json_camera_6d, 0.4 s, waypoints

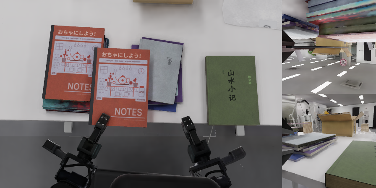R 146 94 1094, -32 -85 42, 7 42 90, 28. L -114 79 1069, 45 -87 19, 0 -22 -98, 4. Camera 1152, 0 -22 -98
{"right": {"position": [0.146, 0.094, 1.094], "rotation": [0.944, -0.319, 0.081, 0.065, 0.421, 0.905], "gripper": 0.028}, "left": {"position": [-0.114, 0.079, 1.069], "rotation": [-0.896, -0.434, 0.099, -0.004, -0.215, -0.977], "gripper": 0.004}}

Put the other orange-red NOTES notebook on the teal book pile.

{"right": {"position": [0.157, 0.050, 1.091], "rotation": [0.963, -0.263, 0.066, 0.094, 0.550, 0.830], "gripper": 0.028}, "left": {"position": [-0.221, 0.061, 1.071], "rotation": [-0.889, -0.447, 0.099, 0.000, -0.216, -0.976], "gripper": 0.000}}
